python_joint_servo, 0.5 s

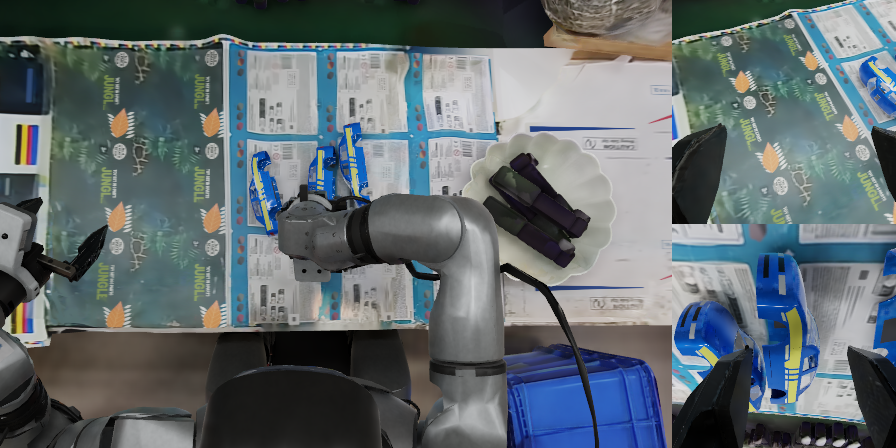R joints -105 -18 118 -7 -11 19 51, 270 -13 56, 34 -10 -94, 1 99 -10, 53. L joints 2 51 53 -40 -8 82 -74, 228 279 198, 73 -33 -60, -37 -93 6, 80. Camera 143 3 872, 12 -5 -99, 0 -100 5
right.servo_j([-1.840, -0.320, 2.067, -0.116, -0.188, 0.323, 0.890])
right.gripper.move(0.053)
left.servo_j([0.035, 0.892, 0.917, -0.693, -0.143, 1.438, -1.293])
left.gripper.move(0.080)

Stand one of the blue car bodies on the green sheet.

right.servo_j([-1.745, -0.257, 2.123, 0.064, -0.220, 0.265, 0.823])
right.gripper.move(0.054)
